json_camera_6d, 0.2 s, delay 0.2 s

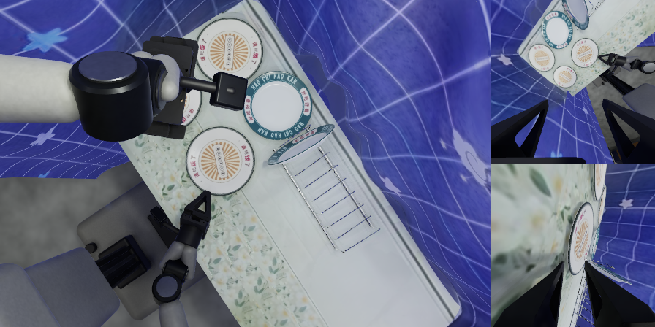R -101 88 967, 31 -81 50, 16 -47 -87, 34. L -107 -102 581, 1 4 100, -15 99 -4, 89. Camera 996, 0 -5 -100
{"right": {"position": [-0.101, 0.088, 0.967], "rotation": [-0.939, -0.344, 0.019, 0.157, -0.475, -0.866], "gripper": 0.034}, "left": {"position": [-0.107, -0.102, 0.581], "rotation": [0.989, 0.150, -0.012, -0.151, 0.988, -0.038], "gripper": 0.089}}

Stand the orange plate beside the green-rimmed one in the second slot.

{"right": {"position": [-0.097, 0.079, 0.970], "rotation": [-0.939, -0.343, 0.024, 0.152, -0.475, -0.867], "gripper": 0.034}, "left": {"position": [-0.106, -0.100, 0.579], "rotation": [0.989, 0.150, -0.012, -0.151, 0.988, -0.038], "gripper": 0.089}}
